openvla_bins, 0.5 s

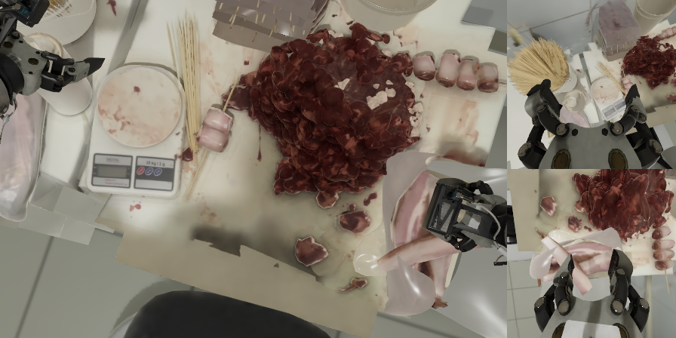R 292 61 1097, -57 -16 80, 34 -94 6, 66. L -261 -183 941, 41 -57 71, 84 53 -6, 121. Camera 1222, 0 -17 -99

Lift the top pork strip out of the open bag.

139 147 137 114 130 52 139 128 128 128 128 128 128 255
